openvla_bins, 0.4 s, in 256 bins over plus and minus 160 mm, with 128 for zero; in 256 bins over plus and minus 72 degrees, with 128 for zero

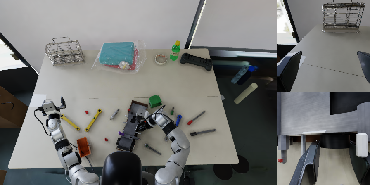R 9 195 991, -61 48 63, 30 -59 75, 39. L -464 41 959, -31 -77 56, 95 -24 19, 83. Camera 995, 1 -48 -88

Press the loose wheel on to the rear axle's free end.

128 128 128 128 128 128 0 127 181 130 105 136 127 182
